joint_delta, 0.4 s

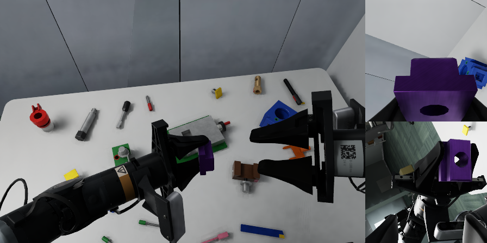R joints 34 50 -54 41 48 62, 151 -85 397, 34 84 -41, -45 -24 -86, 52. L joints -41 73 -32 48 -36 29, 207 -11 308, 35 -92 -17, -45 0 -89, 43. Camera 10 48 710, 55 -8 -83, -14 -99 0

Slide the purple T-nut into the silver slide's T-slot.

R512525491522480506499 L508499498469427476457
